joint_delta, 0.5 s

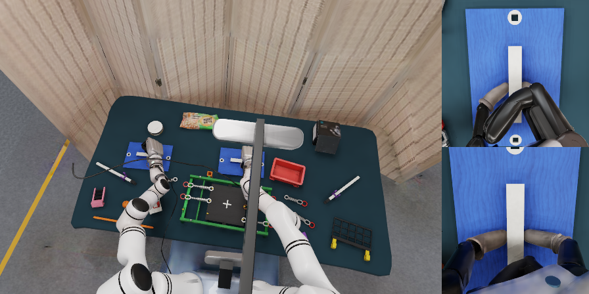R joints 89 -119 18 -22 26 32 -68, 568 -46 20, 1 17 -98, 100 -1 1, 18, tips 14 96 115, 4 117 149, -8 77 94, -25 82 78, -43 75 77. L joints -56 -109 -19 -26 15 36 90, 554 407 15, -1 27 -96, 100 1 -1, 17, tips 17 96 114, 44 113 140, 34 76 79, 51 74 70, 61 80 51. Camera 14 26 1205, 46 3 -89, 10 -99 2

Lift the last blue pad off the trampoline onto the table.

R503481502533505484492482t500500500 L500500500501500500500483t500500500i500500500
